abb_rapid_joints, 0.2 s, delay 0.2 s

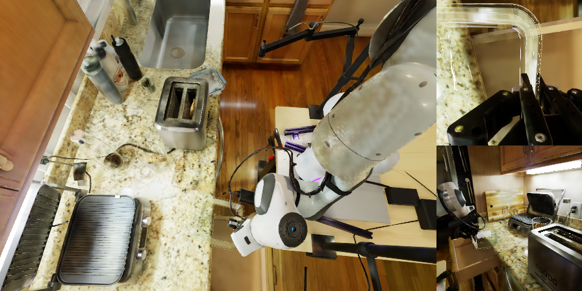R joints 21 0 18 -159 -47 165 3, 307 267 58, 25 -4 -97, -96 15 -25, 9. Camera 380 305 859, 3 -40 -91, -100 -8 0
MoveAbsJ [21.2,0.2,18.1,-158.6,-46.9,165.0,2.9], vmax, fine, tool0;
g_MoveTo 9.4;

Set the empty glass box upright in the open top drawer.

MoveAbsJ [27.2,-2.9,24.4,-160.3,-45.0,163.1,7.0], vmax, fine, tool0;
g_MoveTo 0.0;
